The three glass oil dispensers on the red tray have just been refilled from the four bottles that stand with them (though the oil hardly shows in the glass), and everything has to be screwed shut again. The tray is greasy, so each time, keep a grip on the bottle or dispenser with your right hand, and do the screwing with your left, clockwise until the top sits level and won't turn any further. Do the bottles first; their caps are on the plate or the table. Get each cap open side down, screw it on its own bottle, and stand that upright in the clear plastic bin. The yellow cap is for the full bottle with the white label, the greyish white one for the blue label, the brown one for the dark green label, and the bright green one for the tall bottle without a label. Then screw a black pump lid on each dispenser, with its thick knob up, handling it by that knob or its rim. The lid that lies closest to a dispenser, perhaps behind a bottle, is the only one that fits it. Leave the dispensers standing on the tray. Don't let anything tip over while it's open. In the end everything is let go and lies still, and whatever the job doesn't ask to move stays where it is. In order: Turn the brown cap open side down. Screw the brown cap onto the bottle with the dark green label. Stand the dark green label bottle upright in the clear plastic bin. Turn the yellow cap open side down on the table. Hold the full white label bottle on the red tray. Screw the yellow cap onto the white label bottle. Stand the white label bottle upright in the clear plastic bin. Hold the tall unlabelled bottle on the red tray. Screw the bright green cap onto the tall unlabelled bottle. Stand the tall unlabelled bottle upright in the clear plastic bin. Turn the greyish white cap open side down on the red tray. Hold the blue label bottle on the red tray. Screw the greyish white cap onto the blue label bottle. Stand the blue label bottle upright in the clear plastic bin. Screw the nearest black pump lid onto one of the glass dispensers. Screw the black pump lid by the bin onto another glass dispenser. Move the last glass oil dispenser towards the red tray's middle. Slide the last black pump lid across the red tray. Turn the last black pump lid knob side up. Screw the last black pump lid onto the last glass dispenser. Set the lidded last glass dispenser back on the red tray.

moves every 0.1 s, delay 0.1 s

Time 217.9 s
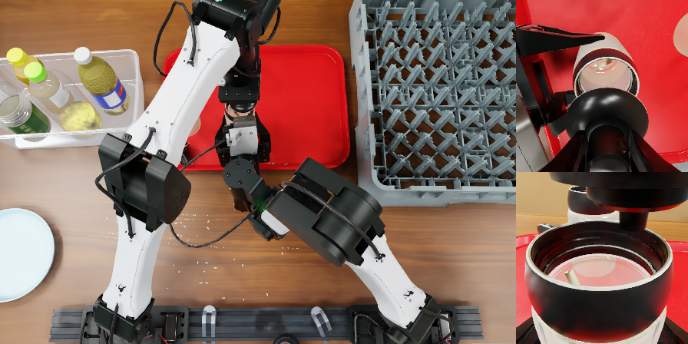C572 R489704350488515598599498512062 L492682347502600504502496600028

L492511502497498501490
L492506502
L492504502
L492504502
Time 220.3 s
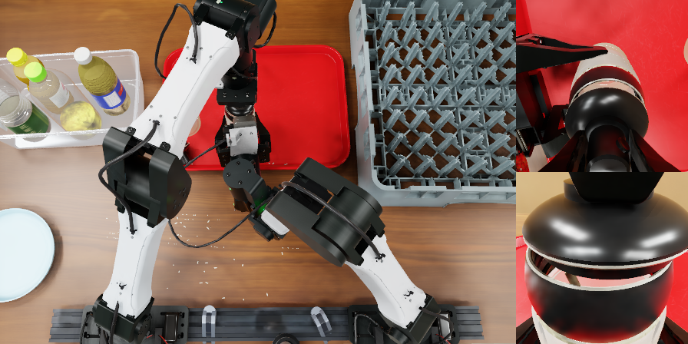C572 R489704350488515598599498512062 L490687348500600501500499600028

L501515498
L501516498498500501500
L501515498497501501500
L502516497496502501500
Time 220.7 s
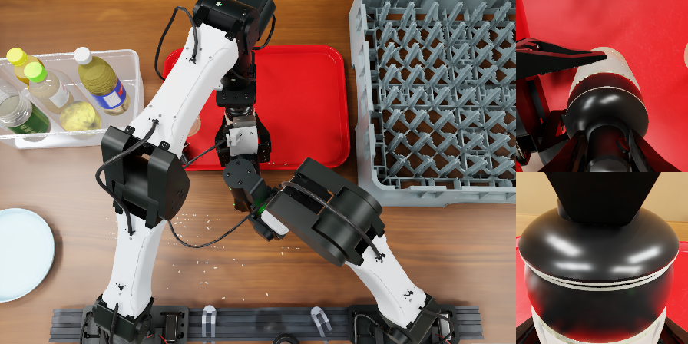C572 R489704350488515598599498513062 L489688348500600501500499600028

L502516497497514501500
L501516497497526501500
L500516496497545502500
L500516496496560502500
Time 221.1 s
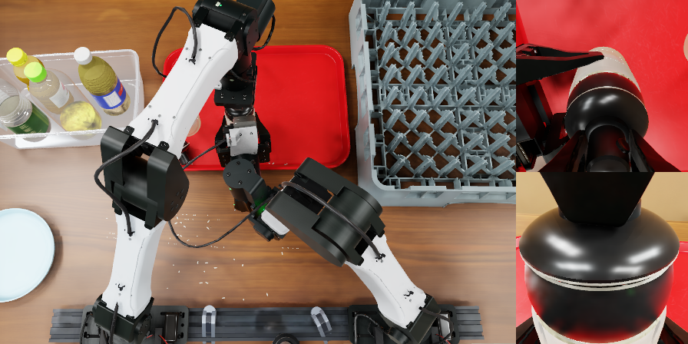C572 R489704350488515598599498513062 L489688348500600502512498599028

L499516496496570502500
L499516496497575502500
L499513497497576502500
L498513497497578502500
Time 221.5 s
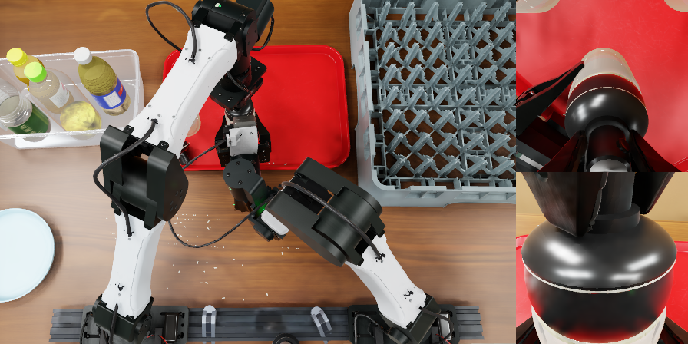C572 R489704350488515598599498512062 L488689348501600501568499573028

L498513498497579503500
L497513498498579503500
L497513499498579503500
L497513499498579503500
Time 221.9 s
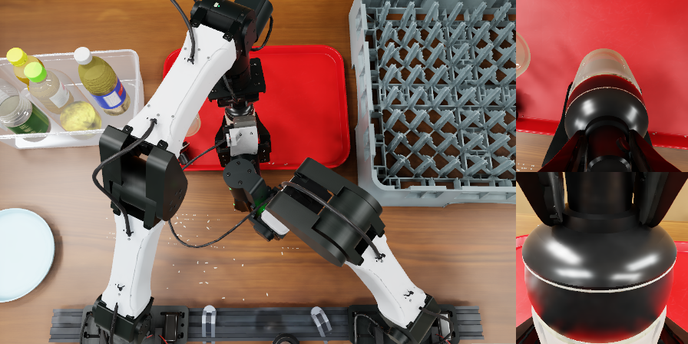C572 R489704350488515598599498512062 L487689348501600501600499509028

L497513500498579503500
L497513501498579503500
L498513501498579503500
L498513502498579503500
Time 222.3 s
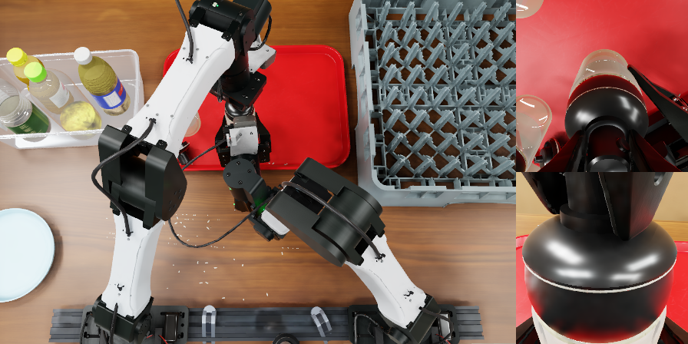C572 R489704350488515598599498512062 L487689349502600501579499439028

L499513503498580503507
L499513503499582504500
L499513503499583504500
L499513503499582504500
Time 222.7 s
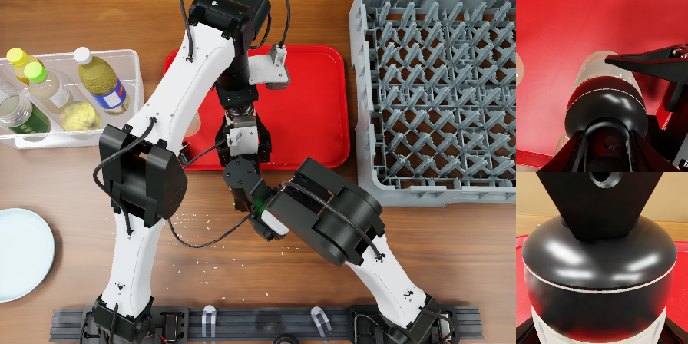C572 R489704350488515598599498512062 L488689350503600500520500402028

L500513503499580504500
L500513503499578504500
L501513502499564504500
L501514502499550504500
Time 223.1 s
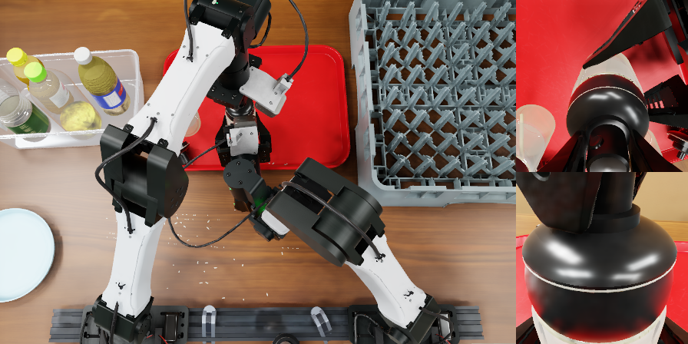C572 R489704350488515598599498512062 L488689351503600500452502412029

L501514502498533503500
L501514501498522503500
L501514501498514503500
L501514501498510503500
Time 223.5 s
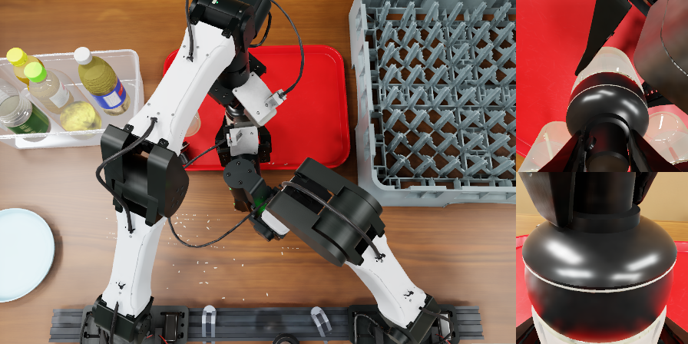C572 R489704350488515598599498512062 L489688351502600500429502430028

L501514500498507503500
L501514500497506503500
L501514500497505503500
L501514501498504503500
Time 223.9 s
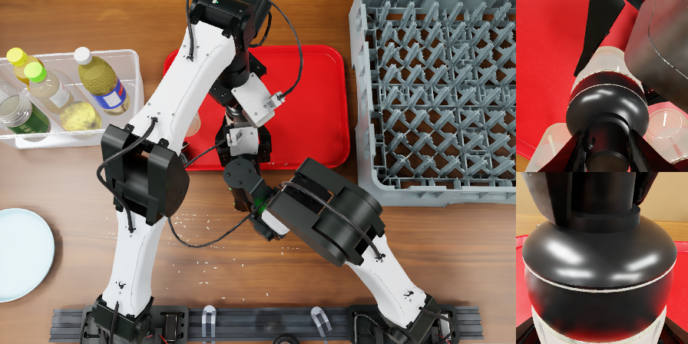C572 R489704350488515598599498512062 L489688351502600500426502433028

L501514500498502502500
L500514500498502502500
L500514500498501502500
L500514500498501502500
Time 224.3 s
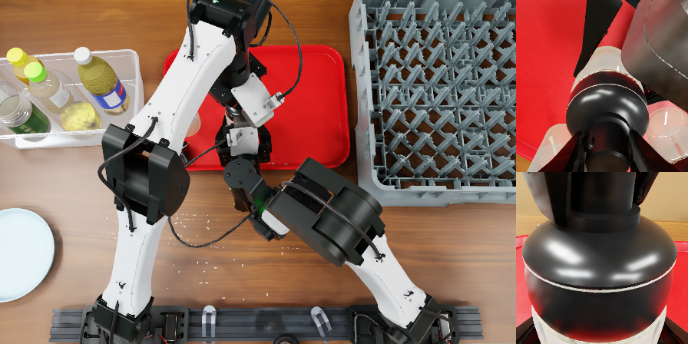C572 R489704350488515598599498512062 L489688351502600500424502434028

L501514500498501502500
L501514500498501502514
L501514500498501502514
L500513498497500503508
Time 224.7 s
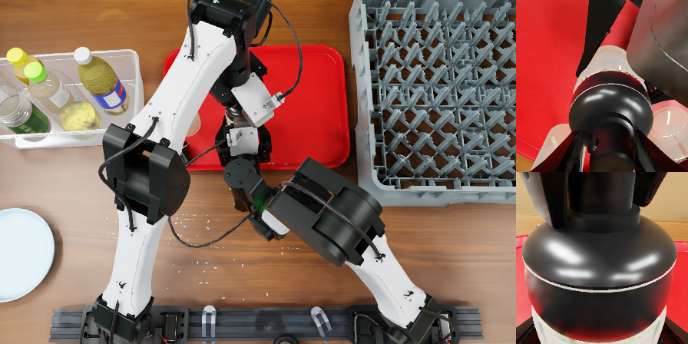C572 R489704350488515598599498512062 L490689352503600502423503436041

L498513496496499503500
L498513497497499503500
L498513497497499503500
R500500500500500500529 L498513496496499503500
R500500500500500500529 L498512497496499503500
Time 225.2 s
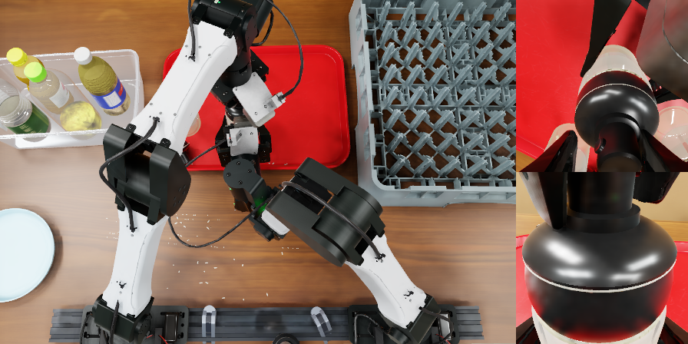C572 R489704350488515598599498512064 L490689352503600502423503436041

R503498497501501500524 L499507498497498503500
R505494495501503501500 L500501501499497502500
R505488485501502503500 L494489499500491501500
R505479476502502506500 L488477497500485501500
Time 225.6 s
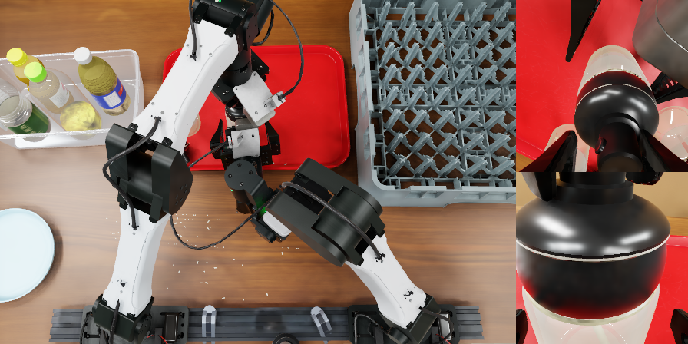C572 R491707348489517598599495512090 L490689352502600500423502436041

R498466463499497509500 L472463491502474500500
R492457457497493512500 L460451489505464498500
R484455455491487511481 L445442480508455496500
R477459456486481509481 L438433474512450495500
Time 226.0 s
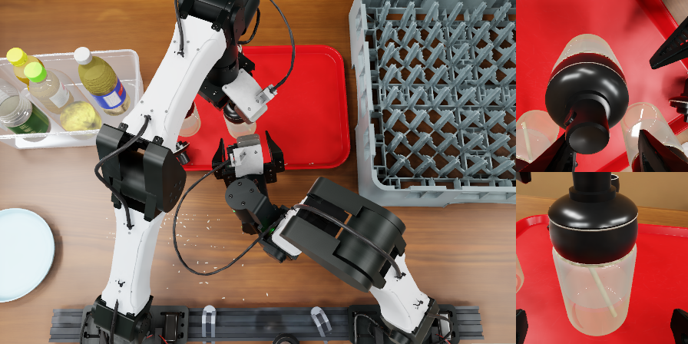C572 R491702335483524596598495519086 L480685349499600496438496422041

R466467460480476506490 L436436465514447494500
R456473464476472504500 L438446459513446494500
R447480476474472502500 L442460450512445493500
R438476487473474503500 L445469445512444493500
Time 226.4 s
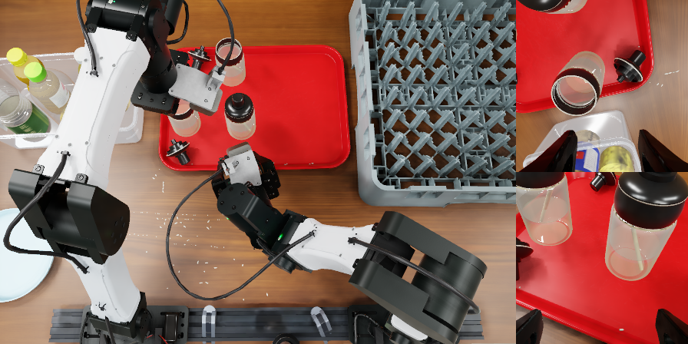C572 R485700321466556575590495544071 L455669338501600508490508401041

R439482503477480503500 L451479437512443492500
R443492516481487502500 L454486434512442492500
R454511521487493500500 L461499432513443491500
R463519520492496500500 L466508432513444491500
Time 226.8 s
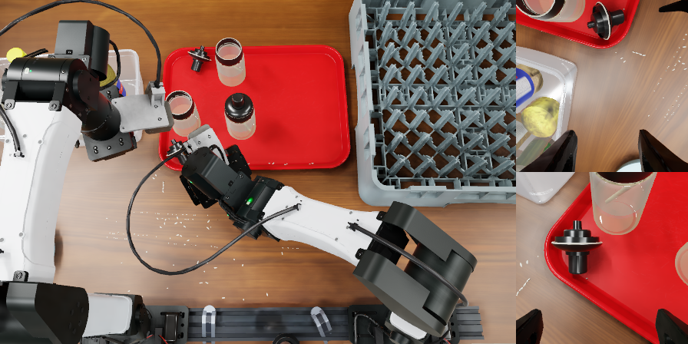C572 R471699322459573555582503557071 L439666320499598517537517409041

R473510516497498502500 L474514438513451492500
R480500515500499504500 L479515448513456493500
R486492513502500504500 L486512464511468494500
R488490512502500504500 L490509475508476496500
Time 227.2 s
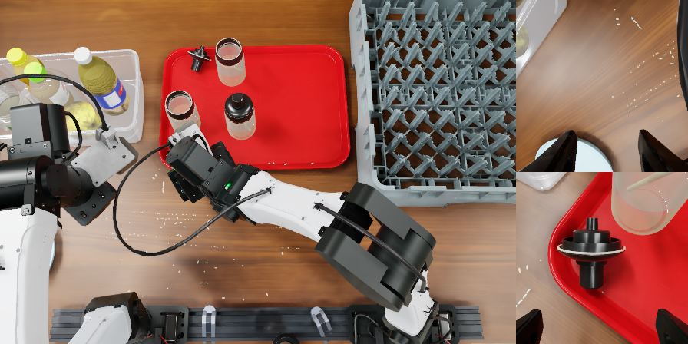C572 R465705324459577548580506559071 L428673298493596528577523441041

R489490511503500504500 L495503487506485497500
R490491511503501503500 L499499493505491498500
R491491511503501503500 L500496497505494498500
R490491511503501503500 L501496497505495498500
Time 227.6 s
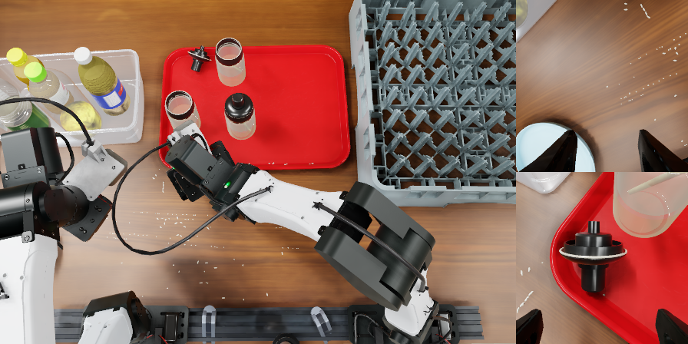C572 R464705325458577548580506559071 L427674296492595529582523447041

R493492509502501503500 L501496497504495498500
R496495506 L502496497504495498500
R499498503 L502497498504496498500
L502499499502497499500
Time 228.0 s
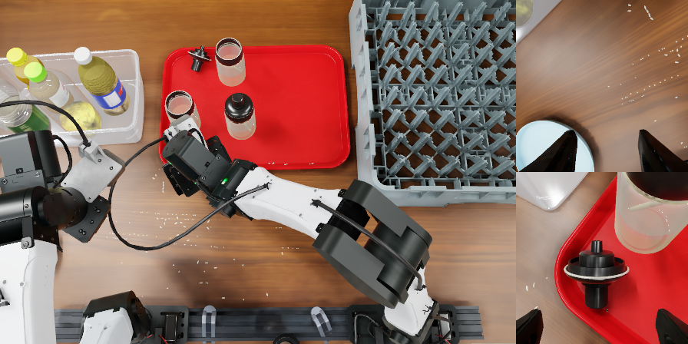C572 R462703327457575550581507559071 L427674295491595531584524451041

L502500500
L502500500
hold
hold
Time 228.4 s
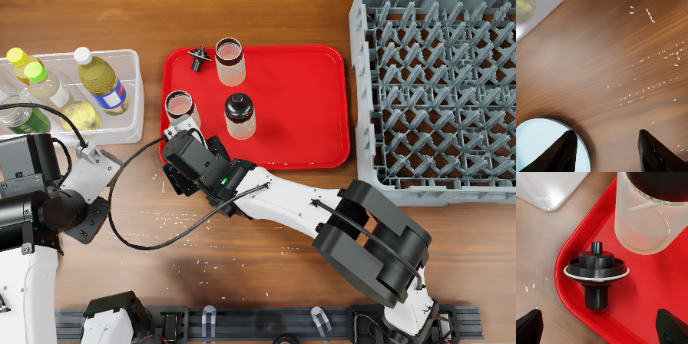C572 R462703327457575550581507559071 L427673295491594532585524453041

R498500502
R496501503
R492507505
R489513507500501499500
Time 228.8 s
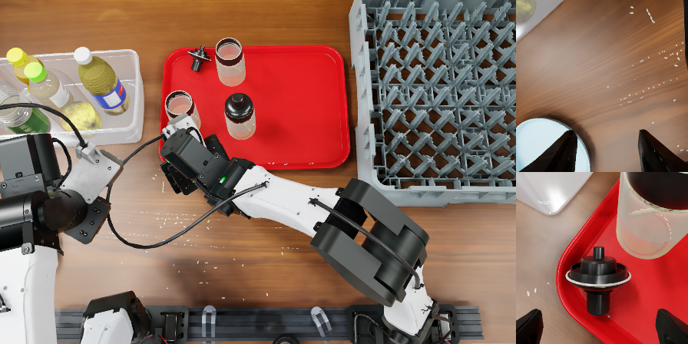C572 R461703328456574550581508559071 L427673295491594532585524454041

R487519510
R487521511
R489517511
R492512511
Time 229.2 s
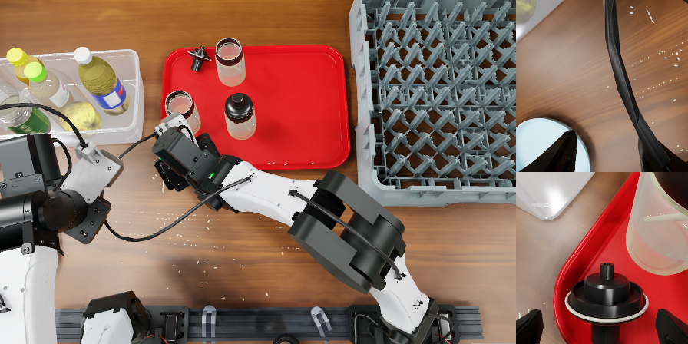C572 R456709331457575550581507559071 L427673295491594532585524454041

R496506508
R498503506
R500501503
hold
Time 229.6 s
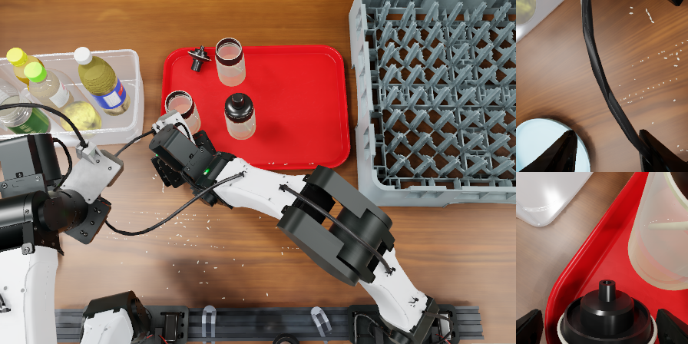C572 R454712333457575551581507558071 L427673295491594532585524453041

hold
hold
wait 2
R500501500500500500460
R500501500500500500460
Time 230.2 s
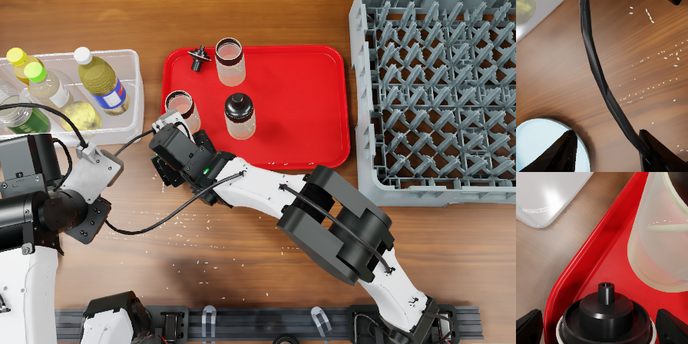C572 R454712334457575551581507558063 L427673295491594532585524453041

R500501500500500500460
R500501500500500500460
R500501500500500500460
hold
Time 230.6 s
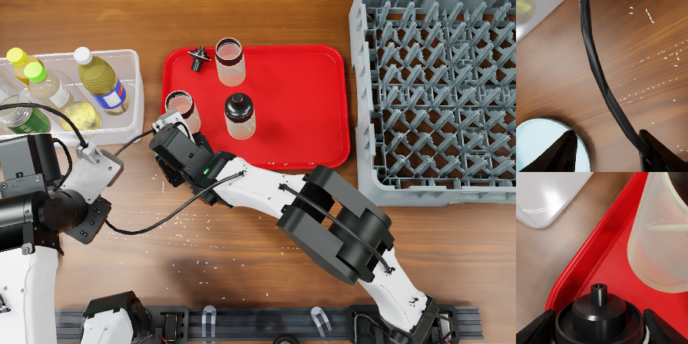C572 R454712334457575551581507558055 L427673295491594532585524453041

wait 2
R501500499
R501494498
R502487497500501501490
R503470494498503504490
R504452491496505507490
R511437482486512514490 L502500501501494497500
R512426476478518521490 L504500502501488494500
R522428465466528526490 L519502504500479486507
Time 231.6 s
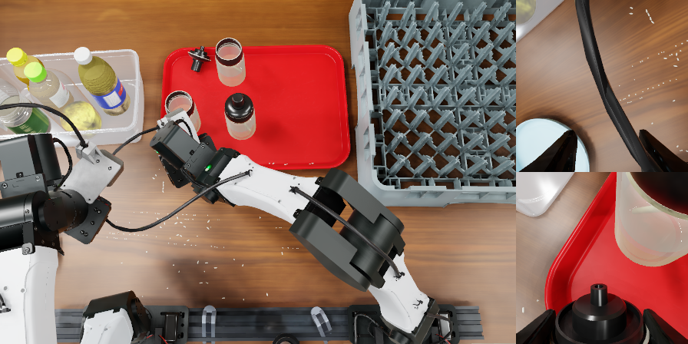C572 R459706330461580546585512551055 L427673295491594532586523455041

R532438457456535528490 L533503506498471479507
R538455452448541527490 L554505507494466472500
R542473448442543525490 L568505509491463468500
R539491452437544522490 L578504511490460466500
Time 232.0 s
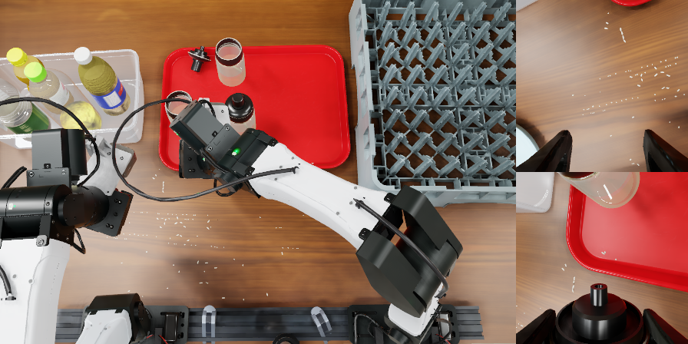C572 R472690320457586526590543508055 L439676296502596527596506472048

R534498456435544521490 L581502512488458466500
R529499462436544521490 L581501515489460467500
R527497464437544520490 L579502514489463469500
R524496471446539518490 L569501512491471474500
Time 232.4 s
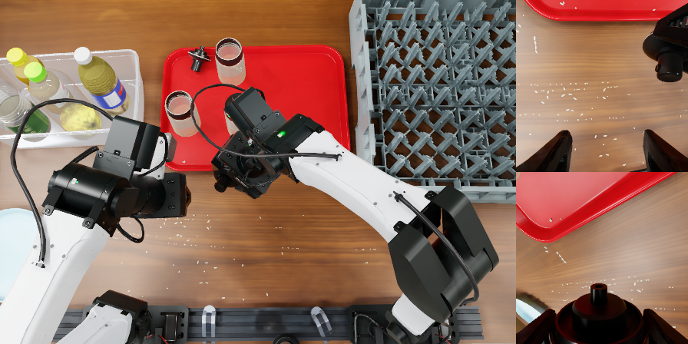C572 R485694312447585498568542440055 L465679299525594523597474502048

R521495479455533517490 L557504508492479478500
R516493484469523513490 L537505505494487486500
R512492487479515510490 L522504502495492491500
R505489487488507507490 L511503501496495496500
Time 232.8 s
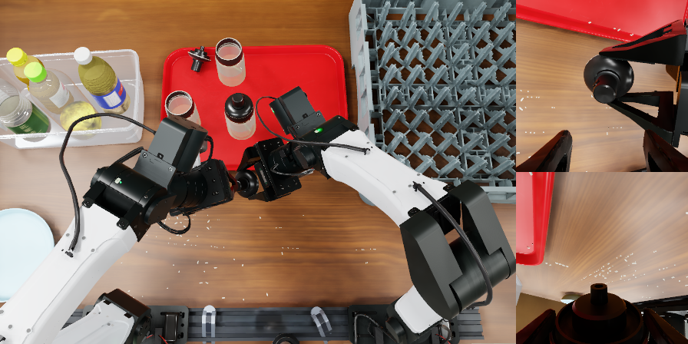C572 R493697310434574487537518409055 L483679302540588526587455518048

R502488487493503506490 L506503501497497498500
R500488487496501505490 L503503502498498499500
R500489487497500504490 L503502502
R501489488497500504490 L502502502
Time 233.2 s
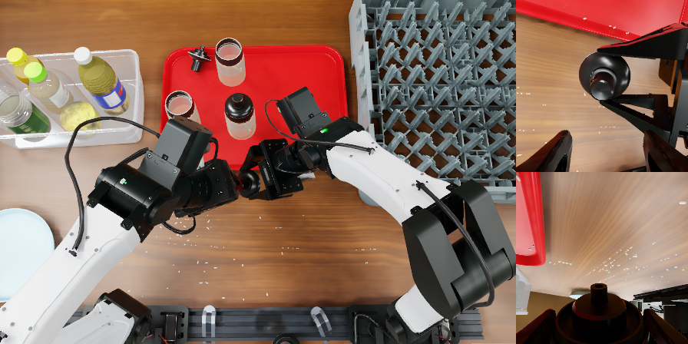C572 R493697310431571487532513406055 L485679302541587526586454521048

R501490488497500504490 L502502502
R501491490498500503490 L502502502
R500496494 L501501501
R500499497
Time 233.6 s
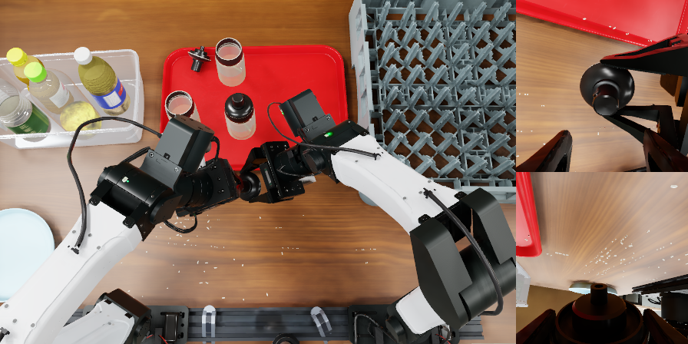C572 R494694308429569486531513406055 L485680303541588526586453522048

R500501498
hold
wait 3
L501503500499500499500
L502505499499501497500
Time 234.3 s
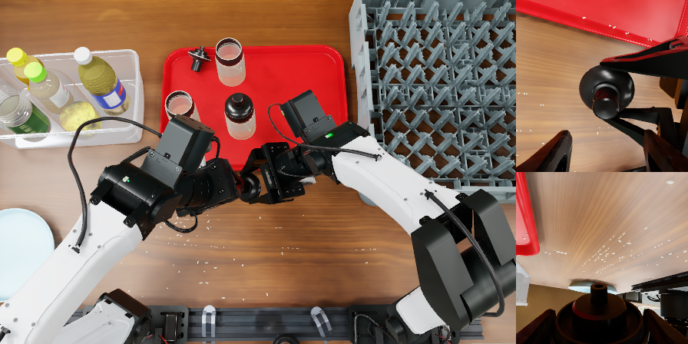C572 R494694307428568485531512406055 L485680303541587526585453522048

L503512500499500497500
L504517500499500497500
L505519503500499498500
L506521505
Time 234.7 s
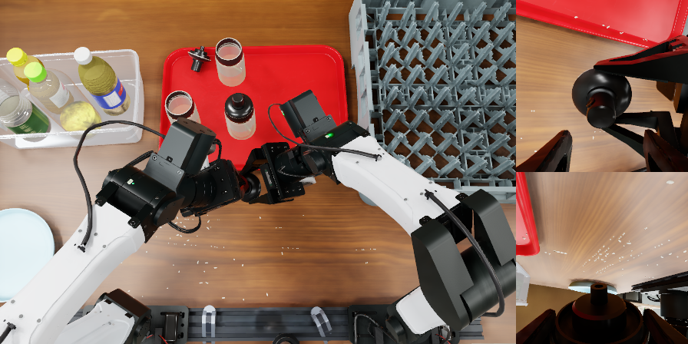C572 R494694307428568485531512406055 L487683304545585526584449521048

L507520505499499499500
L507518504
L505512501499501500500
L505508500
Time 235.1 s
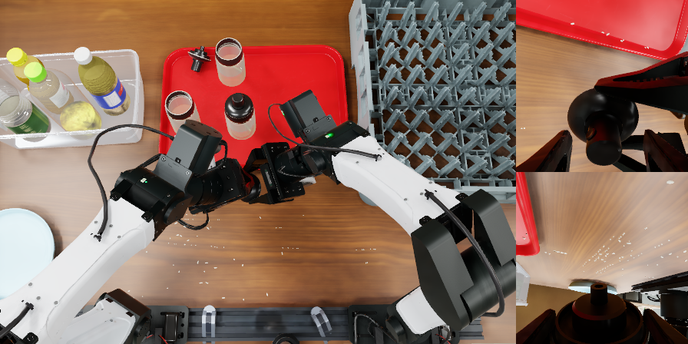C572 R494694307428568485531512406055 L490688306546584528582448522048

L503505500
L502503499
L500502498
L500502498
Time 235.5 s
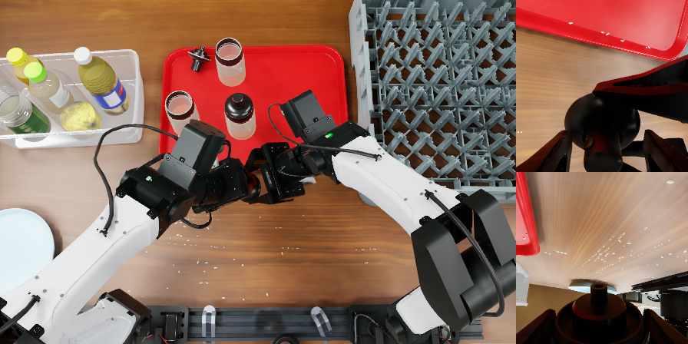C572 R494694307429568485531512406055 L491690307546584527583448521048

L500502498
L500502498
L500501498
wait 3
L500500499500500500460
L500500500501500500460
L500500500501500500474
L500499500501500499480
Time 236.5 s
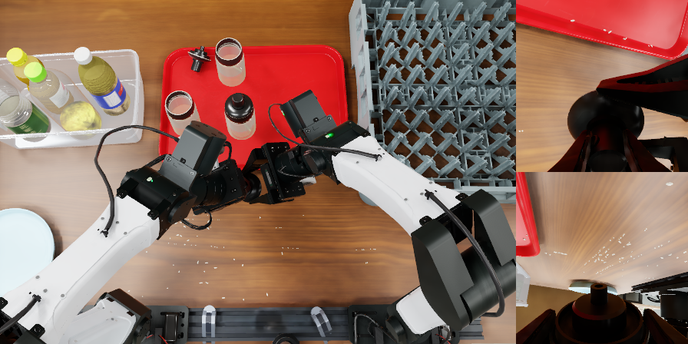C572 R494694307429569486531512406055 L490690306546585527583448521021

L500499500500500500480
L500499500500500500480
hold
hold
R500499500500500501522
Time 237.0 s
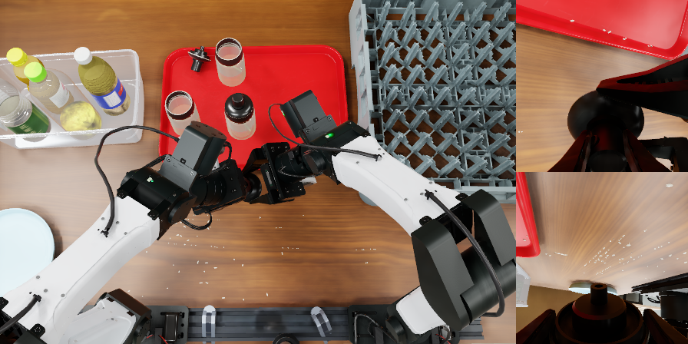C572 R494694307429569486531512406055 L491690306546585527583448521021

R500499500500500501522
R499499499500499501519
hold
hold
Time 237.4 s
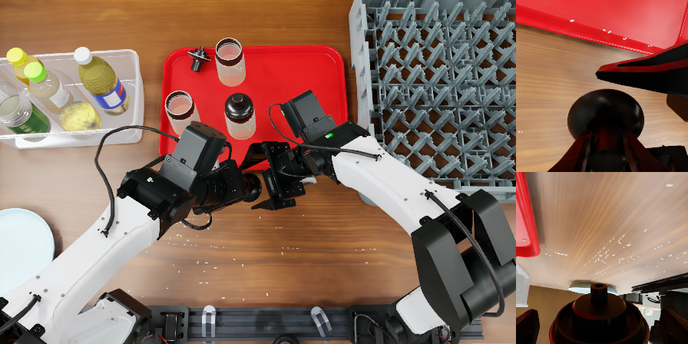C572 R494694307429569486531512406076 L491690306546585527583448521021

hold
hold
hold
hold
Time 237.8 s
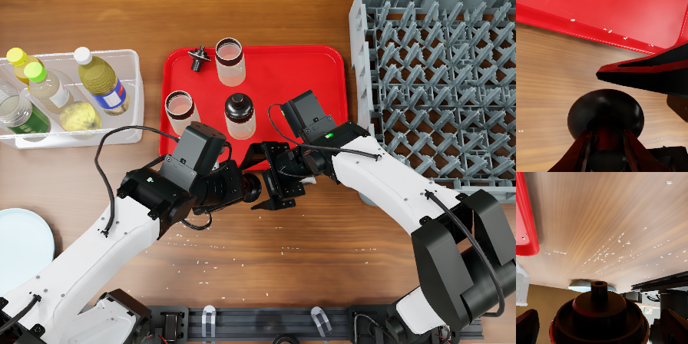C572 R494694307428568485531512406076 L490690306546585526583448521021

R504496503503499500500 L500495501501500499490
R508493506505498499500 L499492501502500499490
R516492514511499492500 L489486500504496501490
R522492525518500487500 L479480500505493502490
R518493539531499478514 L459476500507485505490
